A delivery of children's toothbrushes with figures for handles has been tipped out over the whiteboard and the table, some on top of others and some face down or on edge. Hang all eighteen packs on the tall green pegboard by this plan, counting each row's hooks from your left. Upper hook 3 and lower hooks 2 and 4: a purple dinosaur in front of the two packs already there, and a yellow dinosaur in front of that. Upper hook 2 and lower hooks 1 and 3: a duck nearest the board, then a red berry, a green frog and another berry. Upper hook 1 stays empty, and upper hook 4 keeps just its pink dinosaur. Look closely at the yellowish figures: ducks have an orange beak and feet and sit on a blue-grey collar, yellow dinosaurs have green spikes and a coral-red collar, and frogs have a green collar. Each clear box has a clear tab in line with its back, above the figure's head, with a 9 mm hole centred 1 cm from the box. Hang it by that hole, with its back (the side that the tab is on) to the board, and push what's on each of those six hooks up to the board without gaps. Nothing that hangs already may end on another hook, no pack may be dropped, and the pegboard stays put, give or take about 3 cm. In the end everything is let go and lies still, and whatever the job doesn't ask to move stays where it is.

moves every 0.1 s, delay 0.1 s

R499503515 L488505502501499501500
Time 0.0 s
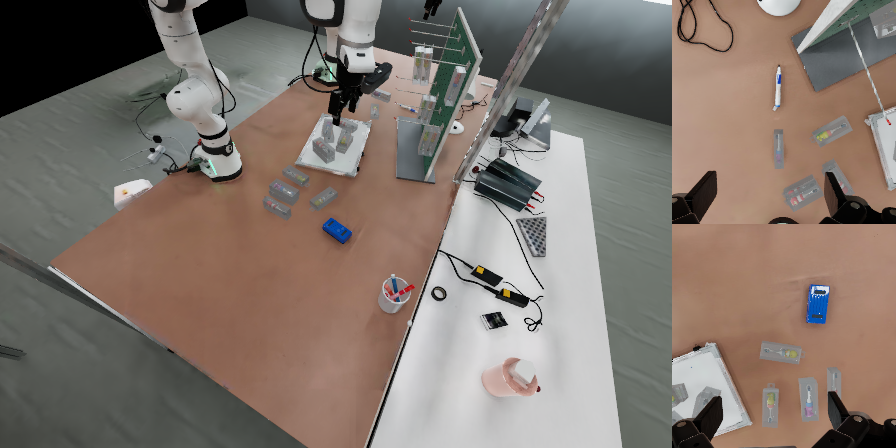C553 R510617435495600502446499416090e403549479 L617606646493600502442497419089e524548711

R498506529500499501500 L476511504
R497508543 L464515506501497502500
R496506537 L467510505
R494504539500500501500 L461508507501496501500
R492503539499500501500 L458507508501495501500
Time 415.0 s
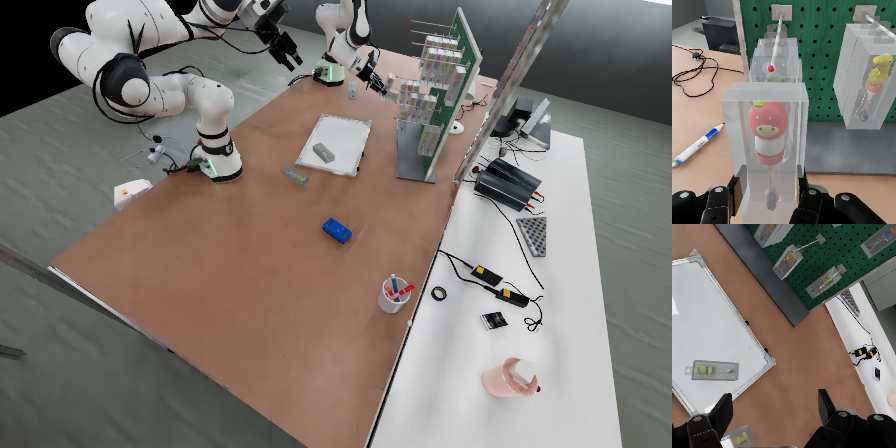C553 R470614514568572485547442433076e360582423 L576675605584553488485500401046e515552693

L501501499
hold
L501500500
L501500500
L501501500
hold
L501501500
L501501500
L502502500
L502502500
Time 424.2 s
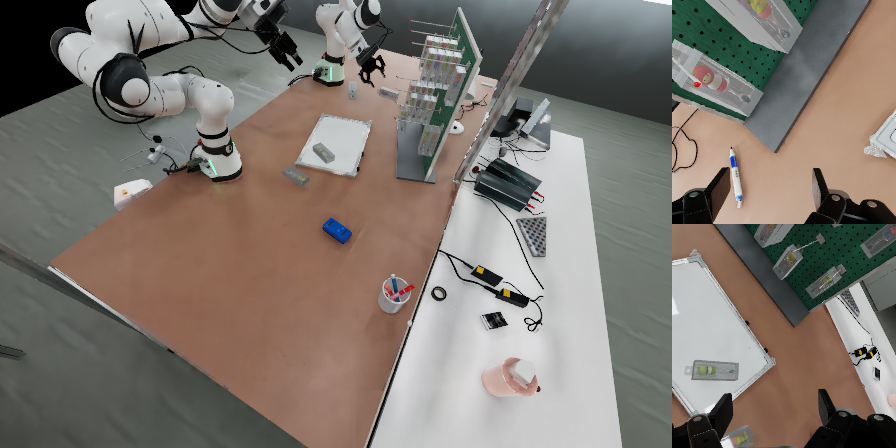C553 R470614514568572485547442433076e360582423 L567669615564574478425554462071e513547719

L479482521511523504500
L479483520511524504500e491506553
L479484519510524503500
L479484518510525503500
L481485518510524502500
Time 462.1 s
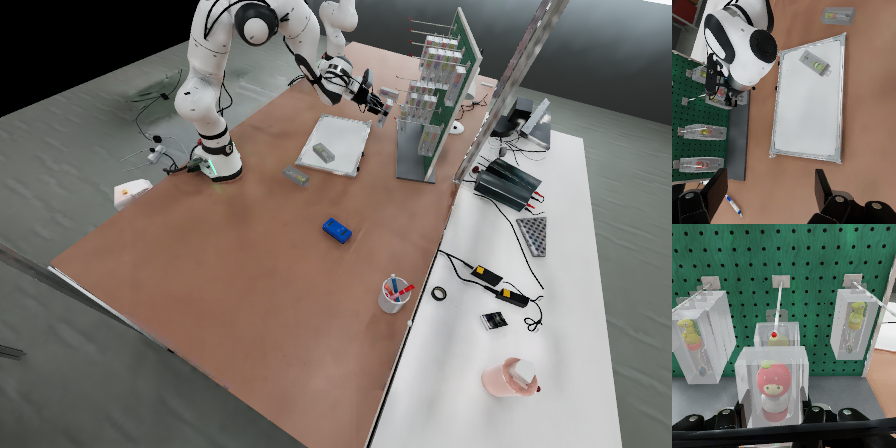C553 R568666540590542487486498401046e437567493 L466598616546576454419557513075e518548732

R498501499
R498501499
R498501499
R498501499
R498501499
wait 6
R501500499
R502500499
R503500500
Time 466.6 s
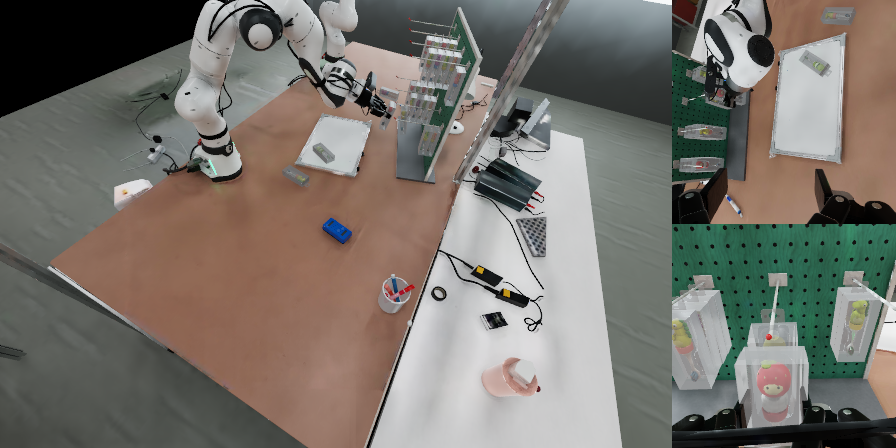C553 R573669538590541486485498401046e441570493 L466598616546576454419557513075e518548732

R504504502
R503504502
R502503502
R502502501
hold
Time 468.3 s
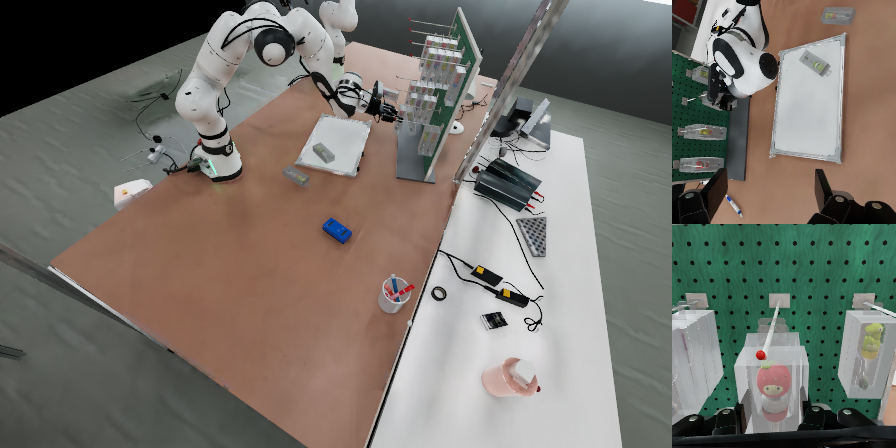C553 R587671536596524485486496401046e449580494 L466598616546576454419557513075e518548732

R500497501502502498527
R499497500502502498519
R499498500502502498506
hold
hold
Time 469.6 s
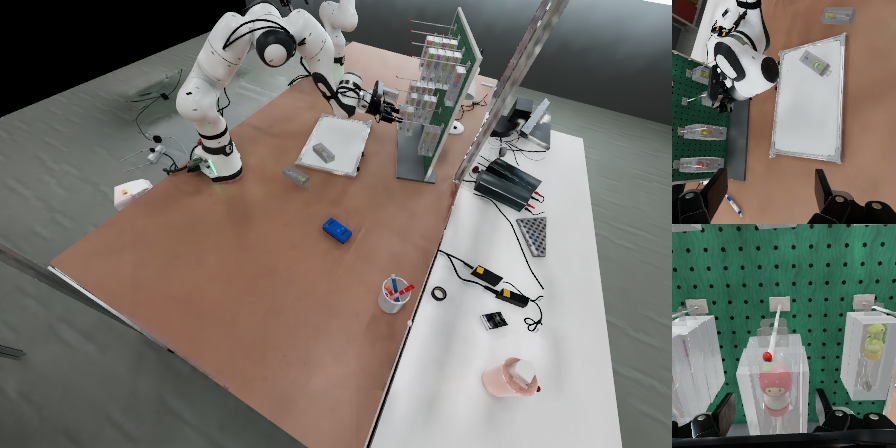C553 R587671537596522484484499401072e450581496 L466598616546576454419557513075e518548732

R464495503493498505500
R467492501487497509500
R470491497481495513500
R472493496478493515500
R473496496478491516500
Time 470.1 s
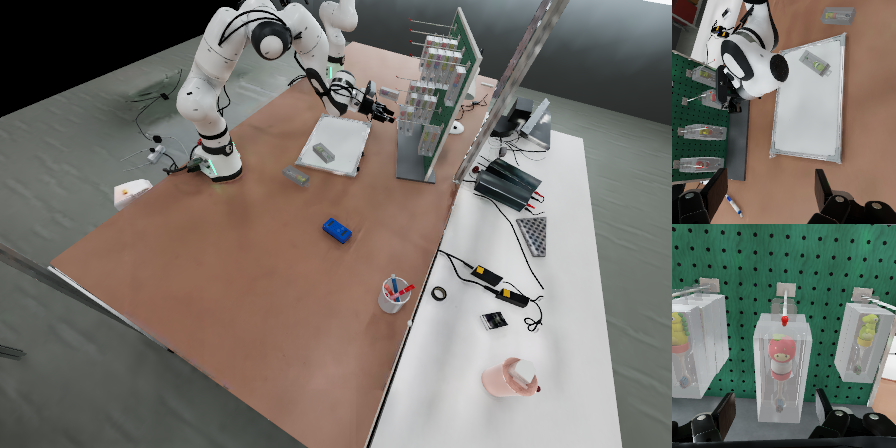C553 R578673539595527484487487402072e446577497 L466598616546576454419557513075e518548732

R473498495478490517500
R472499495478489517500
R472499495478488517500
R470499496478487517500
R469499496479486516500
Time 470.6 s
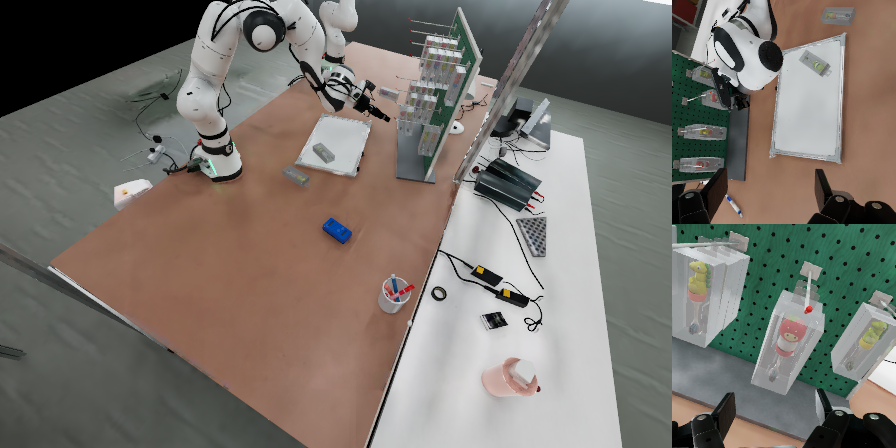C553 R571675538590542485503461408072e442572496 L466598616546576454419557513075e518548732

R468499496480485516500
R467500496480484516500
R466500495480484516500
R465499496480483515500
R463499496481483515500
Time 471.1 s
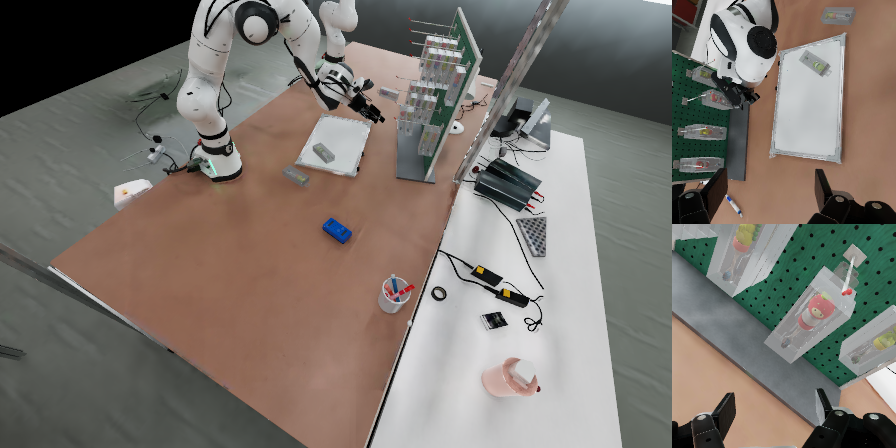C553 R562678536582556488527443423072e438568495 L466598616546576454419557513075e518548732

R462499497481482515500
R461499496481482514500
R460498496481482514500
R459499496482482514500
R458498496482481514500
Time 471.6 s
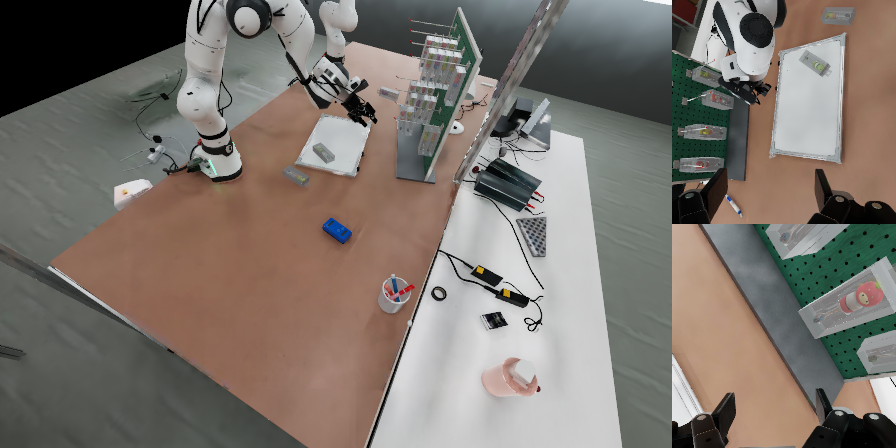C553 R551682535573567488552434446072e433564495 L466598616546576454419557513075e518548732

R457498496482481514500
R457498495482481514500
R456498495483481514500
R455498495483481513500
R454499496484480513500
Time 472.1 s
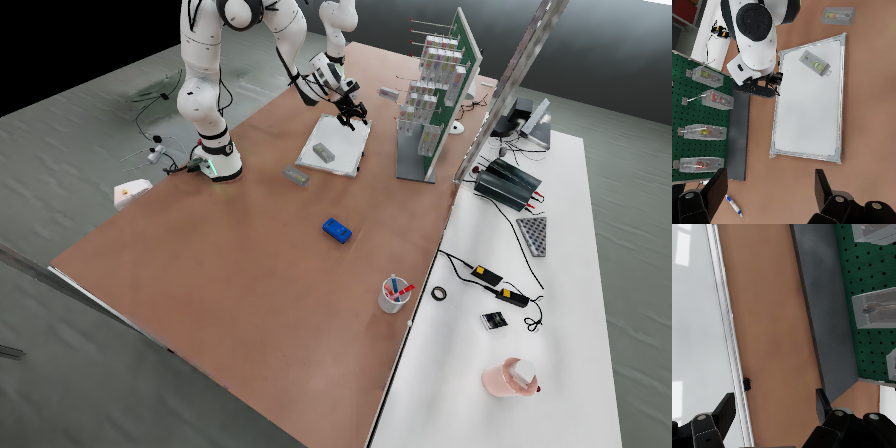C553 R538686533562577486573437474072e428560494 L466598616546576454419557513075e518548732

R453499496484480514500
R452499495483481514500
R452498493483481514500
R452499492483481514500
R451499491484481514500
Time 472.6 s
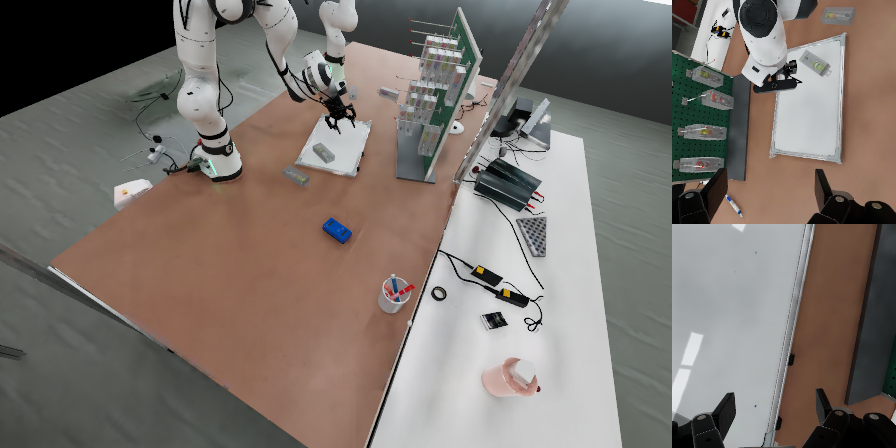C553 R522690531550585482586450503072e422557495 L466598616546576454419557513075e518548732

R452500490485480515500
R452500490485480515500
R453500489486480515500
R456500490488481514500
R467497492491485511500
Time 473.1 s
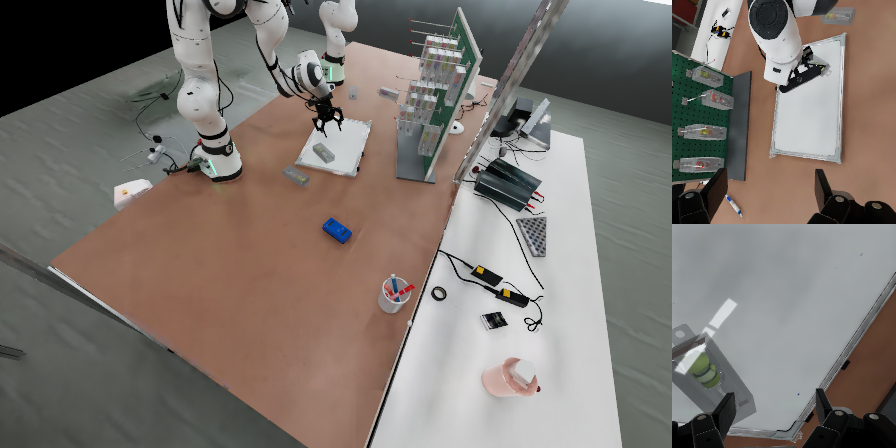C553 R505695529537590475591471531072e416554496 L466598616546576454419557513075e518548732

R473497492493486510500
R478496493494487509500
R480496493495488508500
R483496494496489507500
R488494495497492505500
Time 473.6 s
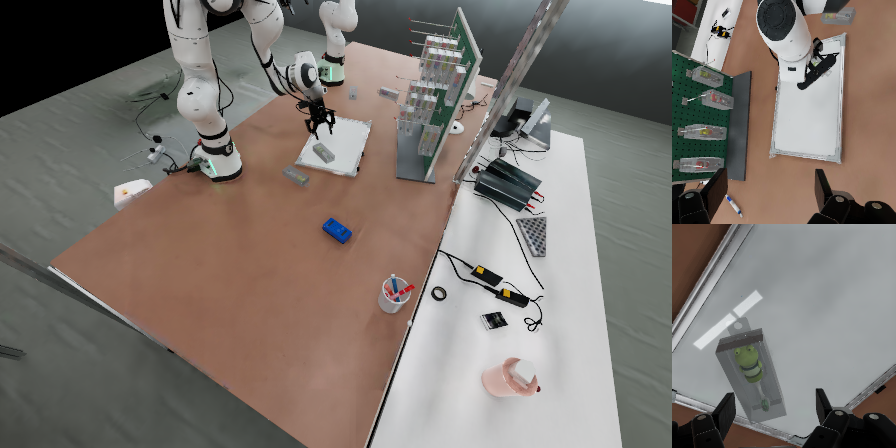C553 R496698527528592472588487546072e414553496 L466598616546576454419557513075e518548732

R491493495498492505500
R493494496498491505500
R493495496498490506500
R492496495498490506500
R492497496498490507500
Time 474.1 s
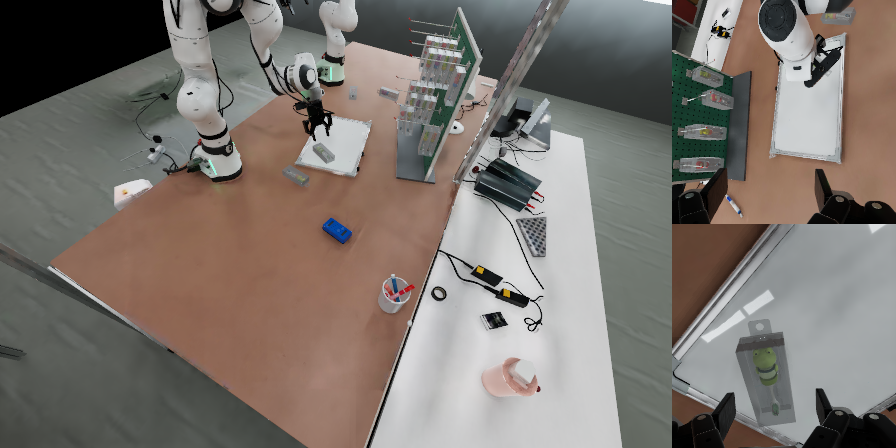C553 R492699526524593471585495553072e414553496 L466598616546576454419557513075e518548732

R494496497498492505500
R497495499499494503500
R498494500500496502500
R499494501501497502500
R499494500501497501500
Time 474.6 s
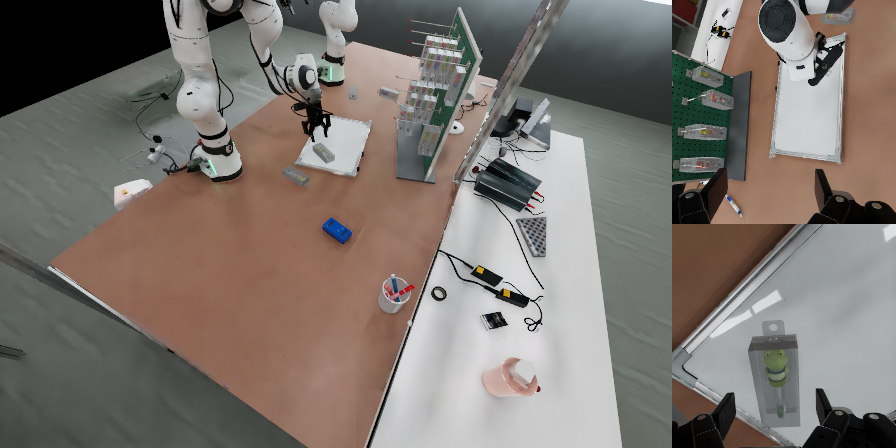C553 R491700525521593470582500558072e414553496 L466598616546576454419557513075e518548732

R500494500501497501500
R501494500
R501494500
R501495500
R500496501
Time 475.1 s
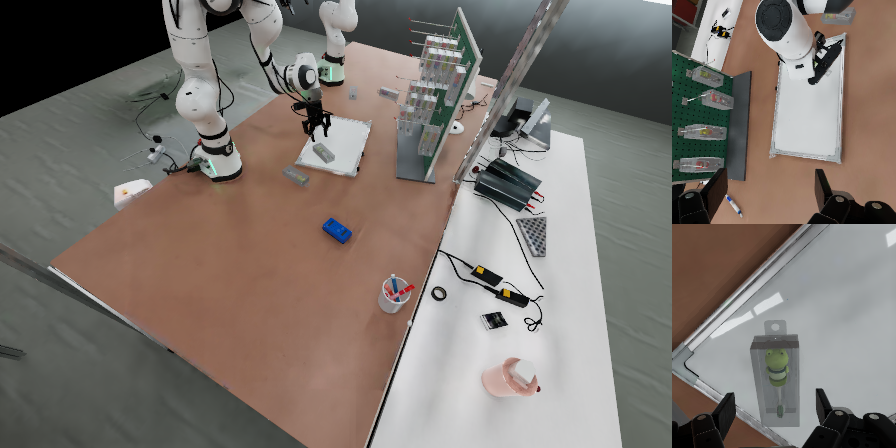C553 R491699525520593471580501560072e413553495 L466598616546576454419557513075e518548732

R499498501
hold
hold
hold
hold
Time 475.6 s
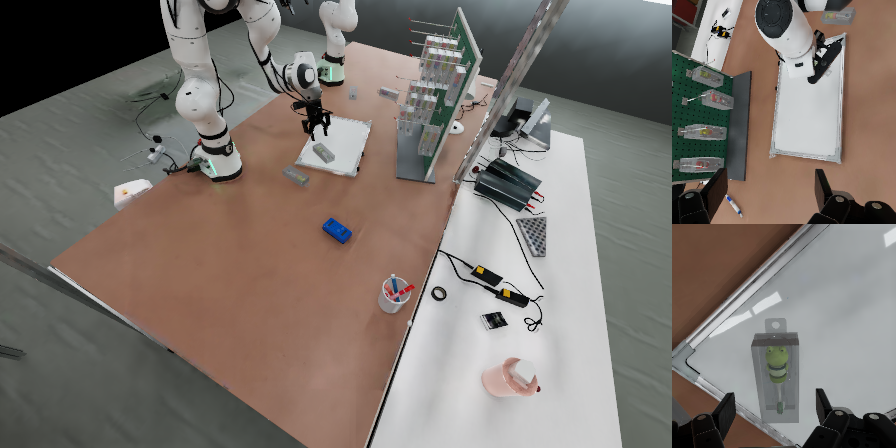C553 R490698525521593471580500560072e412552495 L466598616546576454419557513075e518548732

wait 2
R503513495
R505523491
R506528489
R508533490
R508534494
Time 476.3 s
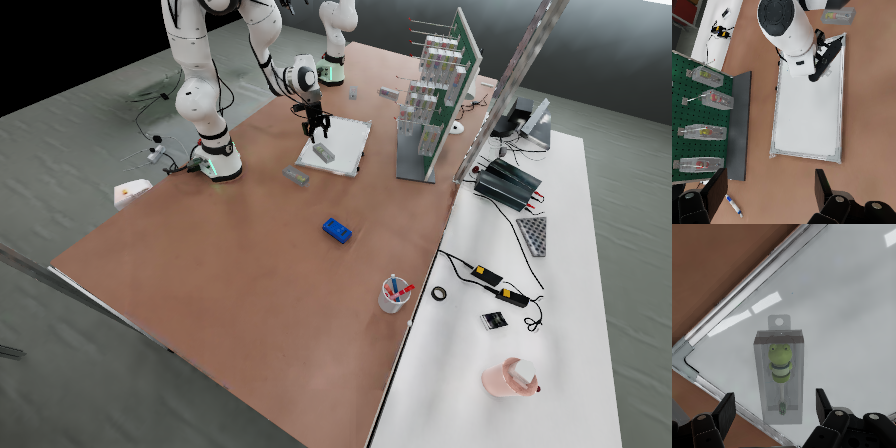C553 R491701522521593471580500561072e414553495 L466598616546576454419557513075e518548732

R509531497
R510527500
R513523501
R514520502
R513517502
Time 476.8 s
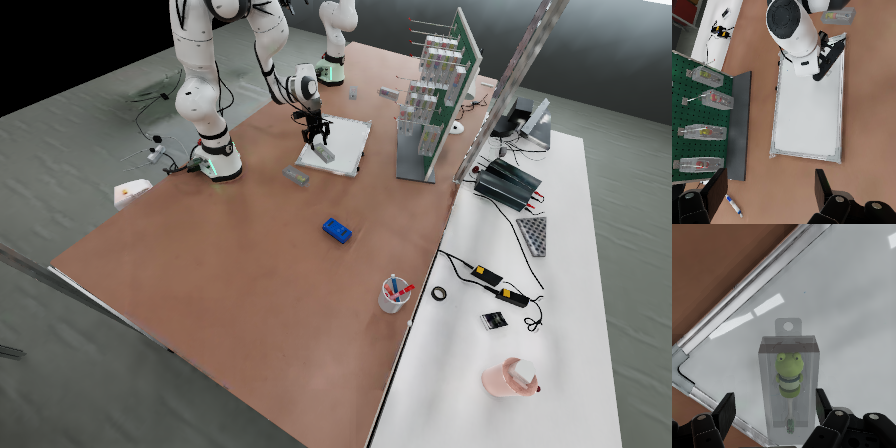C553 R490708520520594471580501560072e420555494 L466598616546576454419557513075e518548732

R512517502
R512518502
R512518502
R511517502
R510516502
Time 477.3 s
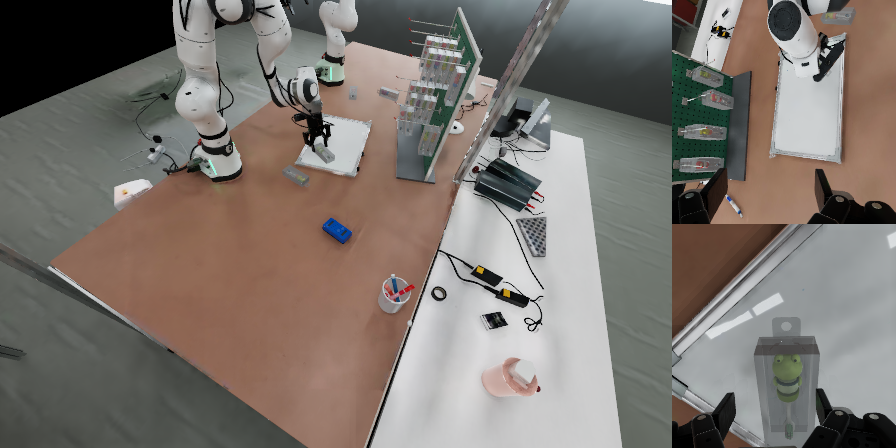C553 R491710519520594472580501560072e422557494 L466598616546576454419557513075e518548732

R510514503
R510512504
R510511504
R510510504
R508510503
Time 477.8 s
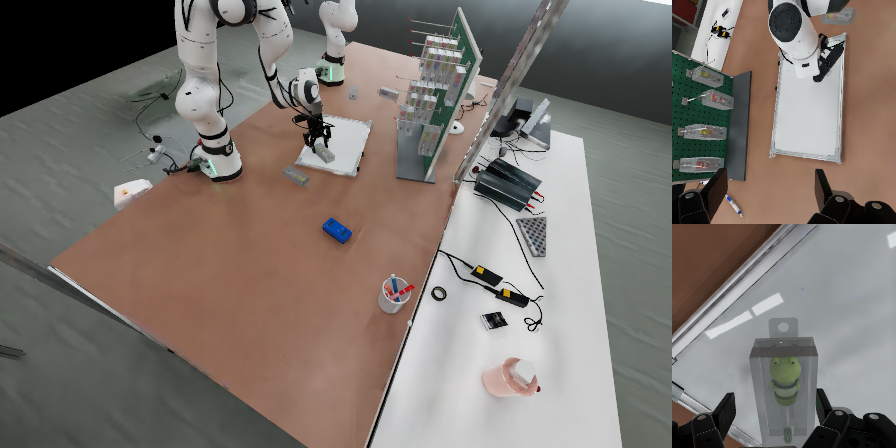C553 R492712519521594472580501560072e424558494 L466598616546576454419557513075e518548732

R506508503
R503505502500501500460
R501501501499501500460
R500498500499500499460
R499496499499500499460
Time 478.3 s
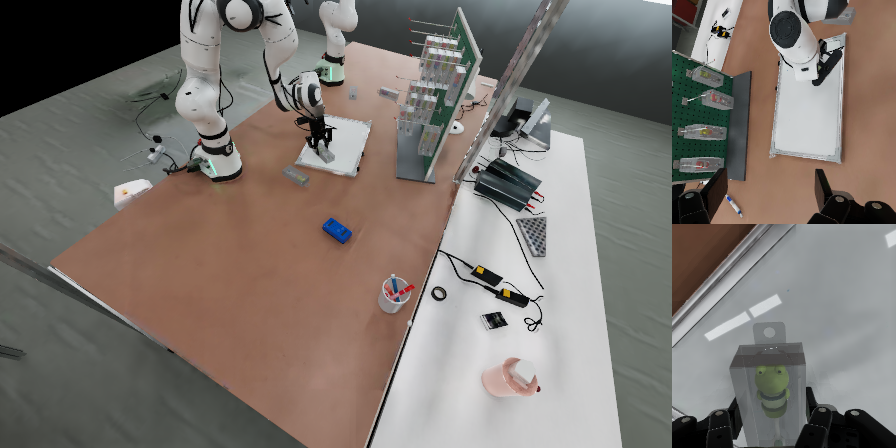C553 R494715520521594472580500559050e428560494 L466598616546576454419557513075e518548732

R498497498499500499460
R497497497499500500460
R497497497499500500460
R497497497
R497497497
R497497497
R497497498
R497497498
R498497498
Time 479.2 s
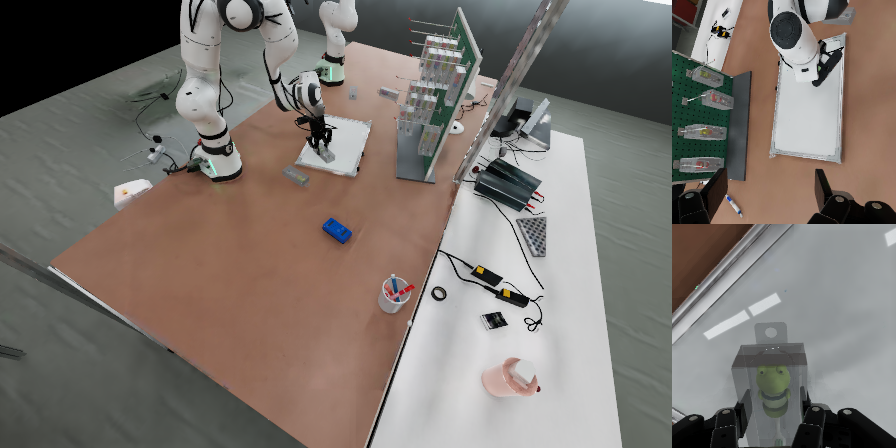C553 R494715520521594472580500560046e428560494 L466598616546576454419557513075e518548732

R498497498
R498497499
R499497499
R499497500
hold
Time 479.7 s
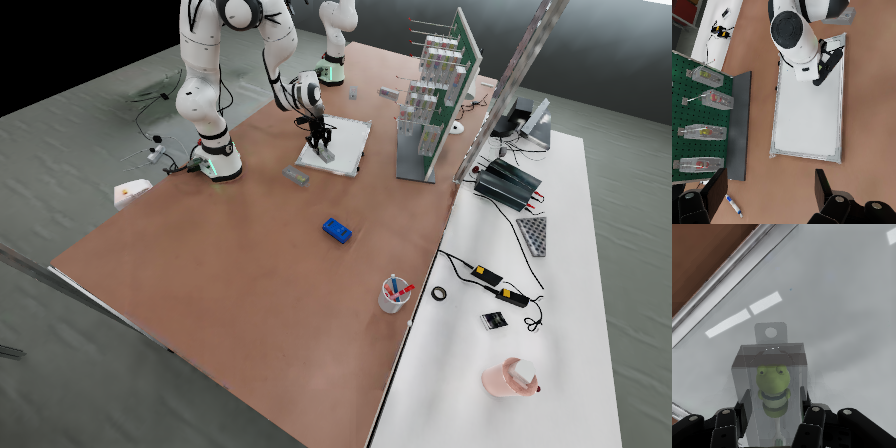C553 R494714520521593471580500560046e427560494 L466598616546576454419557513075e518548732

hold
hold
hold
hold
hold
hold
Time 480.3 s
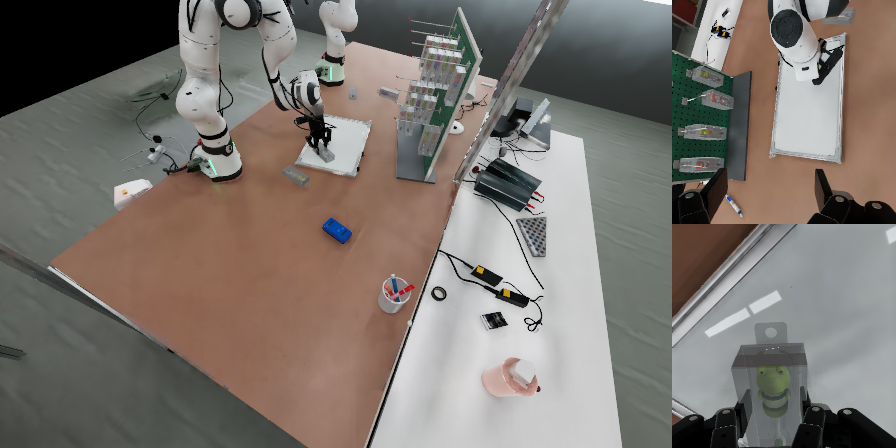C553 R494714519521593471580500559046e427559494 L466598616546576454419557513075e518548732

hold
hold
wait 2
R501486500
R501471500
R504467500502505495490
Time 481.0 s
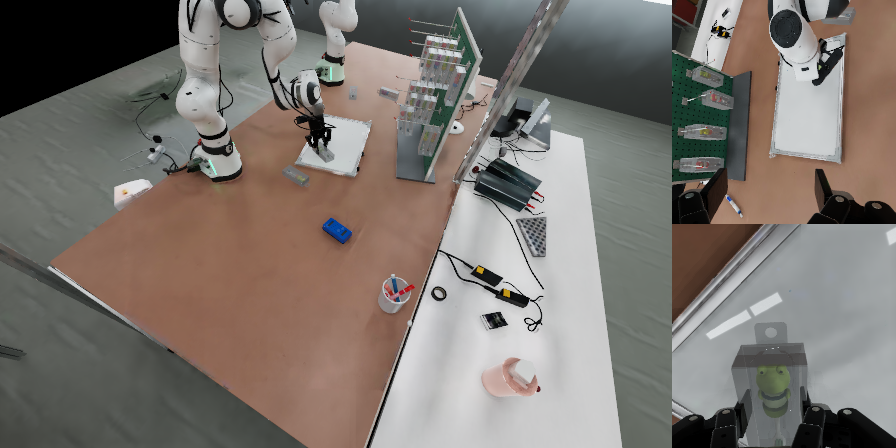C553 R493713520520594472581501559046e426559494 L466598616546576454419557513075e518548732

R506467498503511490490
R507474498505516486490
R508482502508519485490
R512487506510519484490
R516489509511519483490
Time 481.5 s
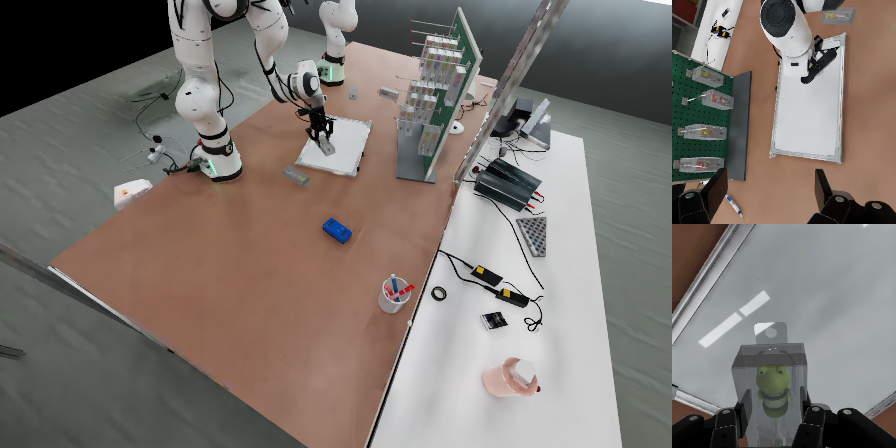C553 R496703521526592473588488545046e418555494 L466598616546576454419557513075e518548732

R519490510512518483490
R522490510513518483490
R524488511513518483490
R526487511514517483490
R529486513515517483490
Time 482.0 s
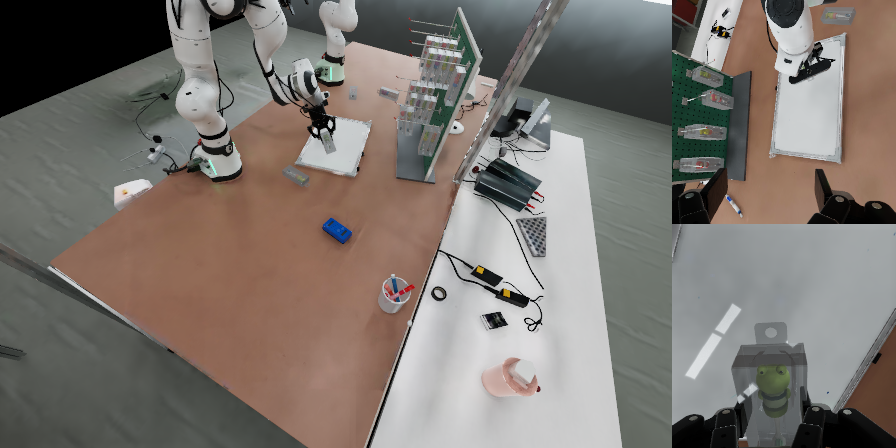C553 R501700524538590477592466519046e417554494 L466598616546576454419557513075e518548732

R531485514515517484490
R531485514516517484490
R532485514516516485490
R532486514517516485490
R532487514517516486490
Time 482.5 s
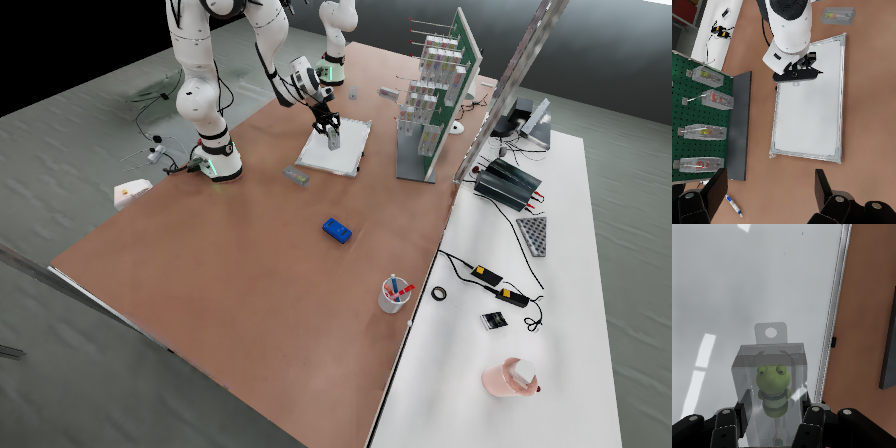C553 R509695527550585483585448491046e417554494 L466598616546576454419557513075e518548732

R532487514518516487490
R532488514518516487490
R533488514518516488490
R533489515518516488490
R534489515519516489490
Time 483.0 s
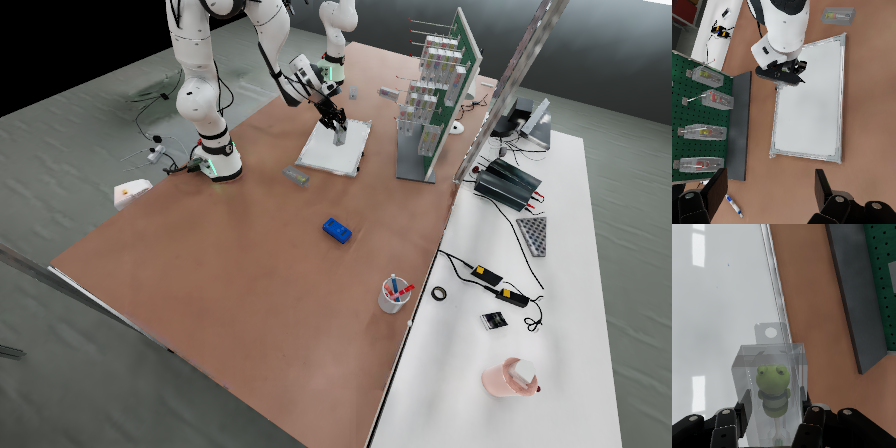C553 R517689530560579486570440462046e417554494 L466598616546576454419557513075e518548732

R535490515519516489490
R536491515519516489490
R537492515519516490490
R537493515519517490490
R538492514518517490490
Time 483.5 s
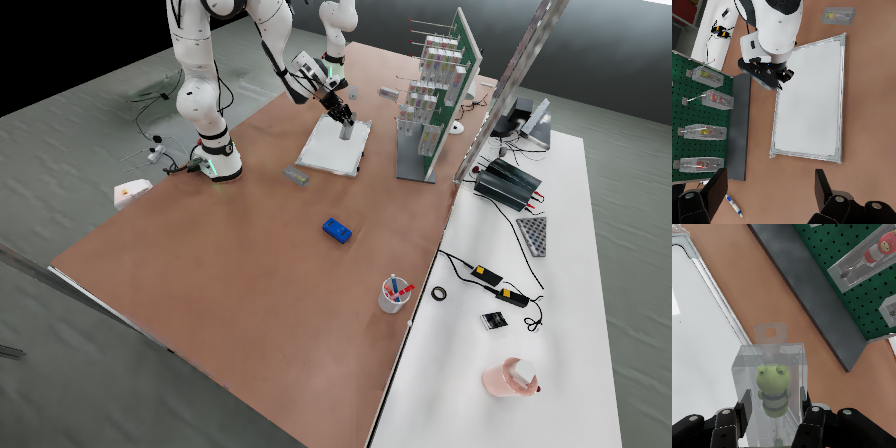C553 R526682533568573489551443435046e418554494 L466598616546576454419557513075e518548732

R539492514518517490490
R540491514518516489490
R540490514518516489490
R541490514519516489490
R541490514519516489490
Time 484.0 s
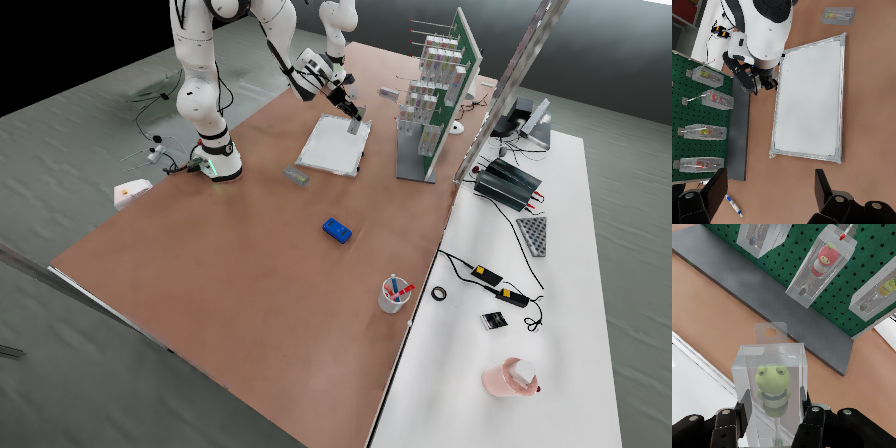C553 R536675536573567488527456415046e420556494 L466598616546576454419557513075e518548732

R541490514519516489490
R542490513519516489490
R542490513520515489490
R543490512520514489490
R543491511520514488490
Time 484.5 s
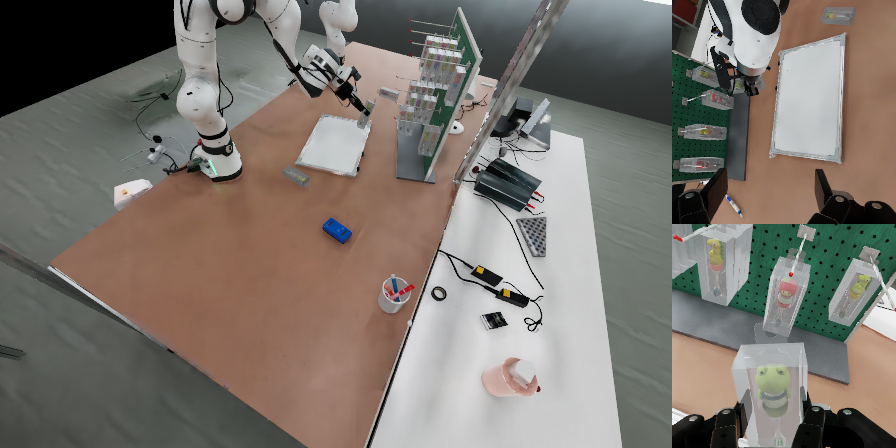C553 R546668538578561487503475403046e423557495 L466598616546576454419557513075e518548732

R541494510519512489490
R538498509516509490490
R534501508513507492490
R530503506511505493490
R524505506507503495490
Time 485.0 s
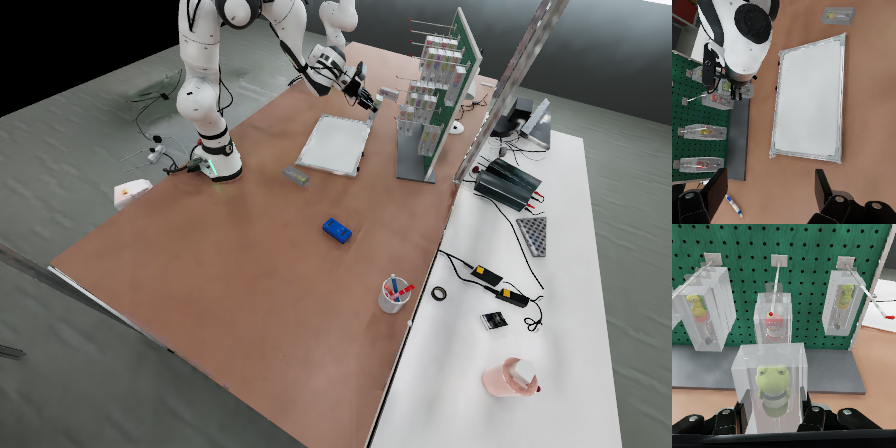C553 R556663539583554486487495401046e427559495 L466598616546576454419557513075e518548732

R522507505505501496490
R522509504503500497490
R523510503502500497490
R524511502
R523512501
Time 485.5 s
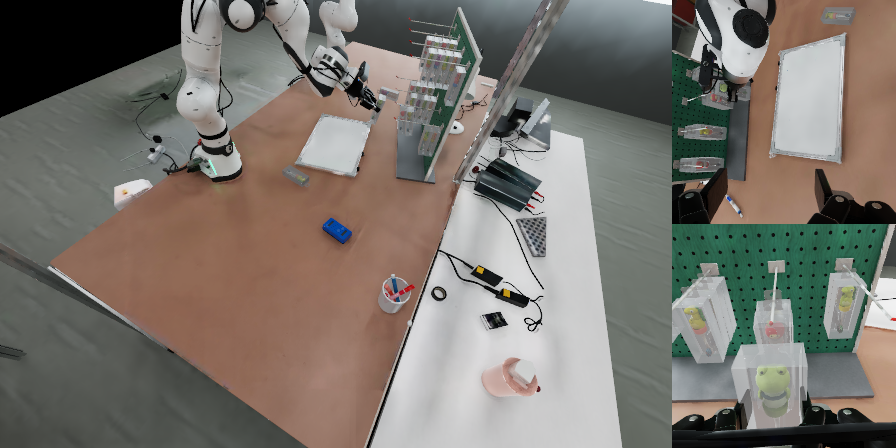C553 R559663540584553487485499401046e429561495 L466598616546576454419557513075e518548732

R521511501
R518510501
R516509501
R515508501
R515507501
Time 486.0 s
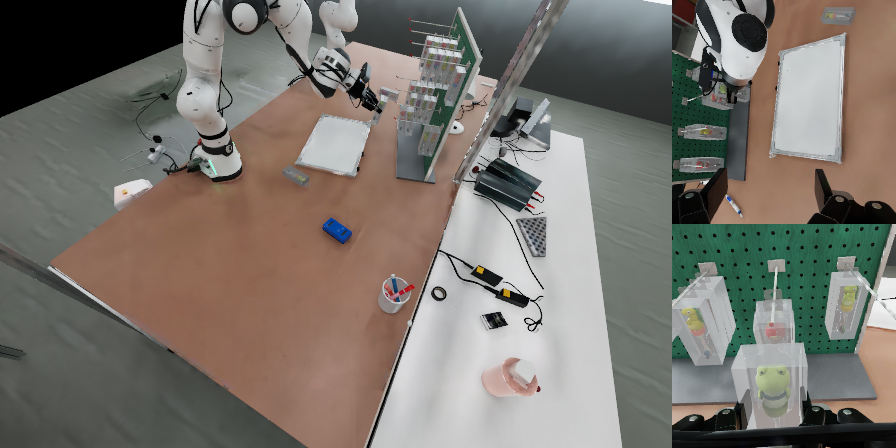C553 R561664540584553487484500401046e431562495 L466598616546576454419557513075e518548732

R515507501
R513508501
R509507500
R505504500
hold
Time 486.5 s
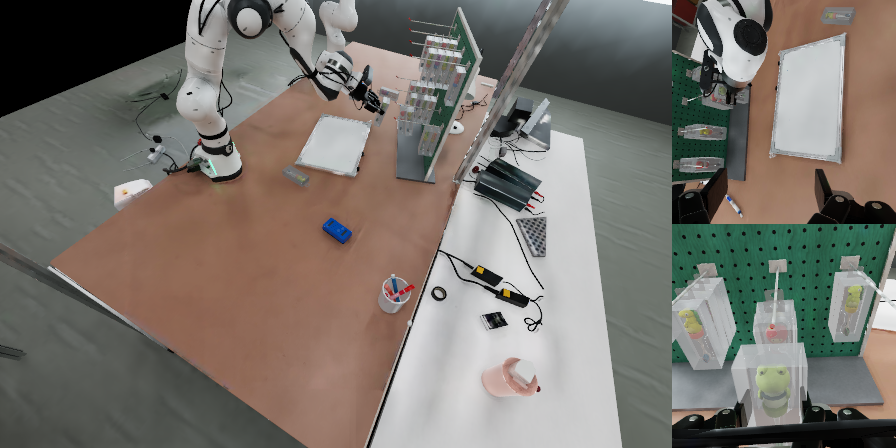C553 R564666540585552487485501401046e434564495 L466598616546576454419557513075e518548732

R499497501
R498496500
R497496500
R496497500
R496497500
R496497500
R496497500
R496497500
R496498500
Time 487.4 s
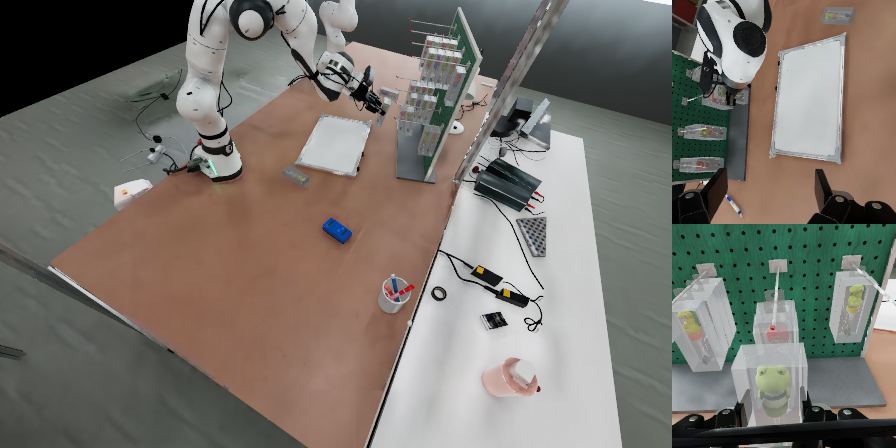C553 R565666540585551487485501401046e435565495 L466598616546576454419557513075e518548732

R496499500
R496501500
R496501499
R497501499
hold
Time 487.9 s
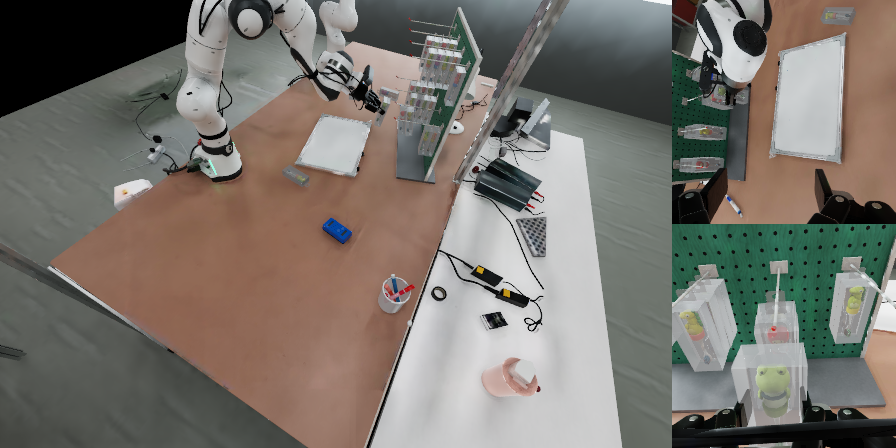C553 R564666540585551488485501401046e434564495 L466598616546576454419557513075e518548732

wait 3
R505502500
R507502500
R508502500
R509503500
R510504500
R511504500
R512505500
R512505501
R512505501
R512505502
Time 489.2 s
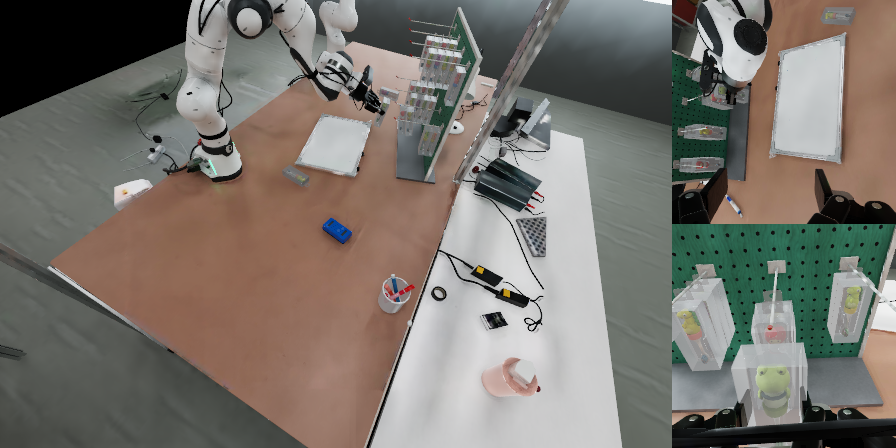C553 R564666539585551487485501401046e434564495 L466598616546576454419557513075e518548732

R513506502
R513506502
R513506503
R513506503
R514506503
R514507503
R514507503
R513508503
R511507503
R510506503
R509505503
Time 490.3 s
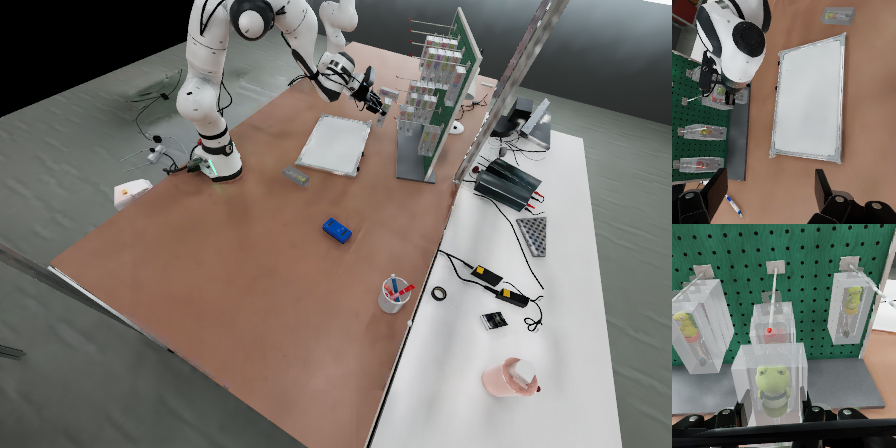C553 R566666539585551487484501401046e435565495 L466598616546576454419557513075e518548732

R506504502
R504503501
hold
hold
R499498500
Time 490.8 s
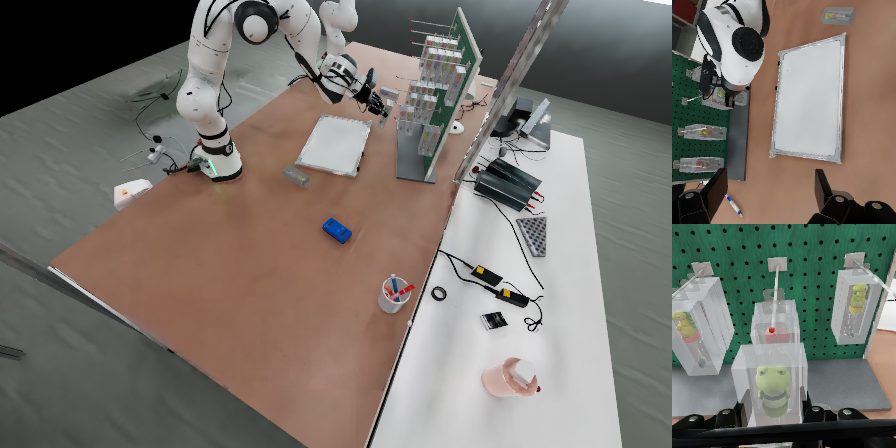C553 R569668540585551487484501401046e437567495 L466598616546576454419557513075e518548732

R498498500
R498499500
R498499500
R498499499
R498499499
R498499499
R499499499
R499499499
R499499499
R499499499
R498499499
R498499499
R498499499
R498499499
R498499499
R498499499
hold
R498500499
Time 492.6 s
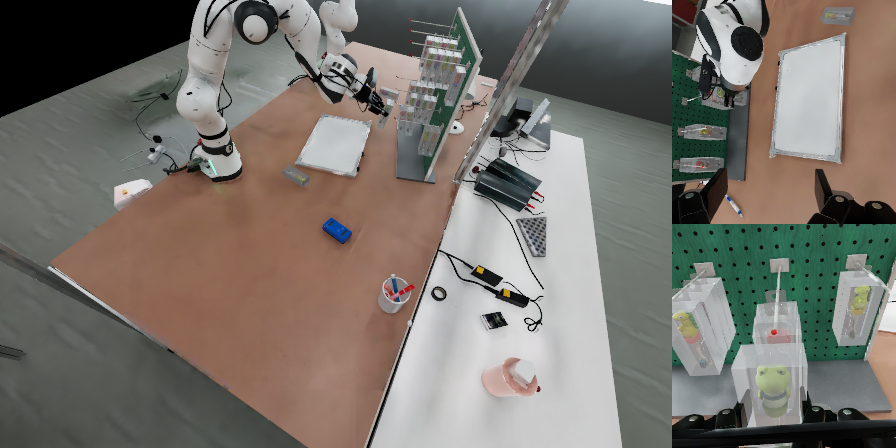C553 R569668540585551488485501401046e437567495 L466598616546576454419557513075e518548732

R498501499
R498501499
hold
hold
hold
hold
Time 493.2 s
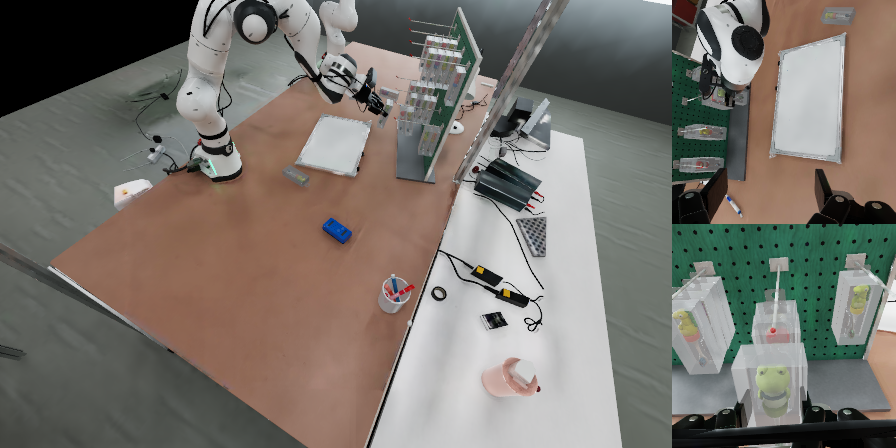C553 R568668540585552488485501401046e437567495 L466598616546576454419557513075e518548732

hold
R501501500
R502501500
R502501500
R503501500
R503502500
R503502500
R503502501
R504502501
R504502501
R504502501
R504503501
R505503502
R505503502
R505503502
R505503502
R505503502
R506504502
R505504502
R505503501
R503502501
R502501500
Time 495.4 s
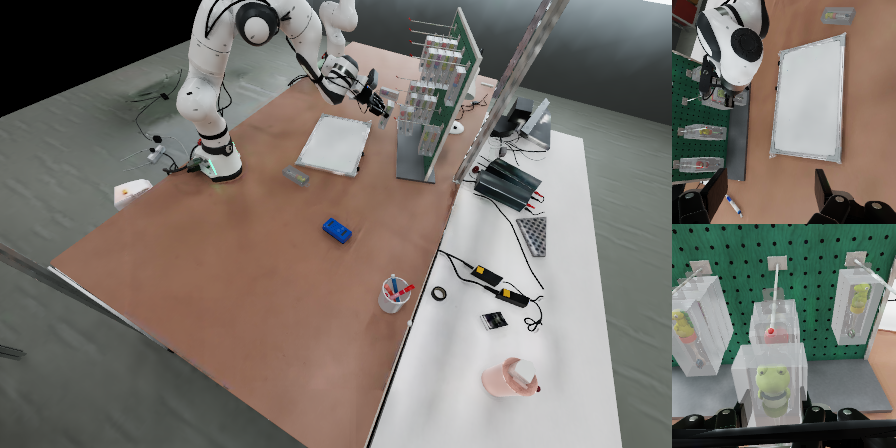C553 R570669540585552487485501401046e438568495 L466598616546576454419557513075e518548732

R502502500
R502501500
R503502500
R503502499
R504503499
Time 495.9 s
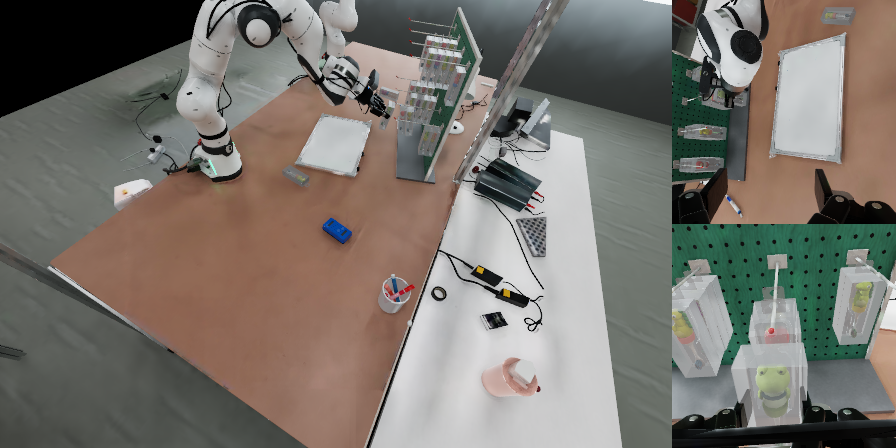C553 R571670540585552487484502401046e439569495 L466598616546576454419557513075e518548732

R504503499
R505502499
R505502500
R506501500
R506500500
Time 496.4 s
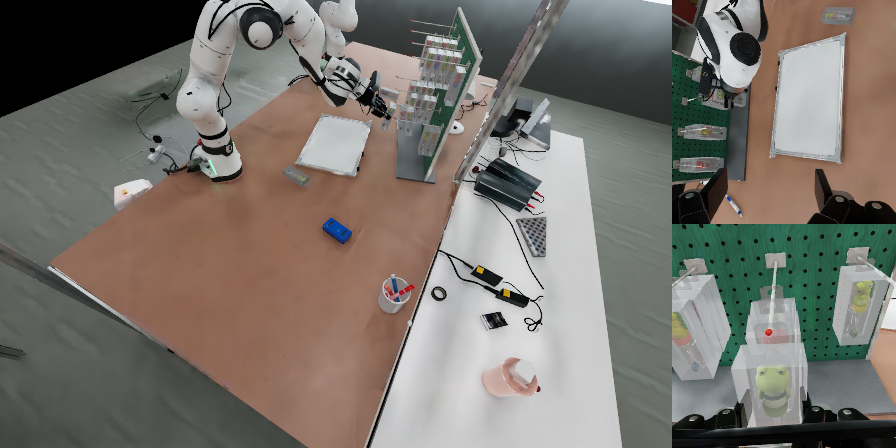C553 R573671539585552487484502401046e441571495 L466598616546576454419557513075e518548732

R504500500
R502500500
hold
hold
hold
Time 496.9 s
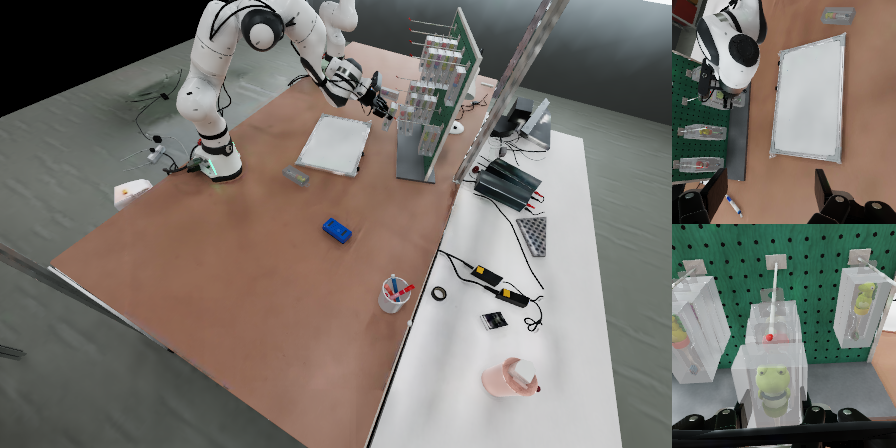C553 R574671539585551487484501401046e442572495 L466598616546576454419557513075e518548732

hold
R512500499499498497490 L503506503506505498500
R525500497499498493490 L507512505511511496500
R539501495499498486490 L511519505516516496500
R547504494500499481490 L513523504518519496500
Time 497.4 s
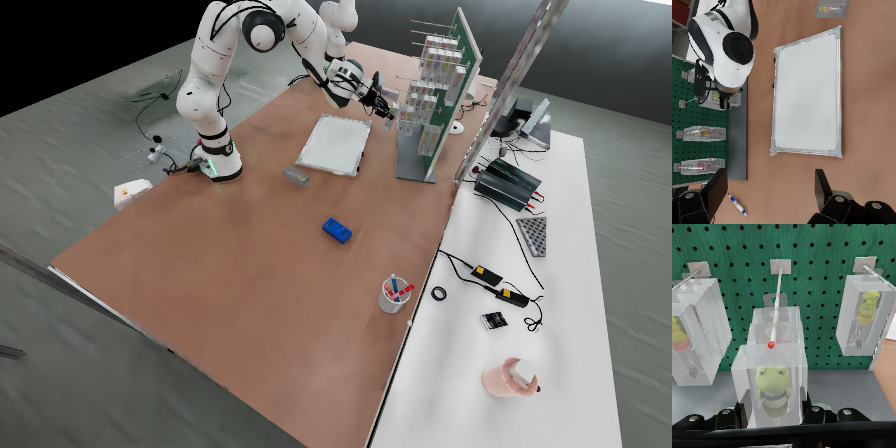C553 R577670538587548488487499401046e443573495 L466600616545578457421558521075e519548732

R537505496501500484490 L514526503518520498500
R524504500502501490490 L515528503517521499500
R513499503502502494527 L515529503517522500500
R505498504502502497527 L516530504516523500500
R486497506502502497527 L515529504515522501500
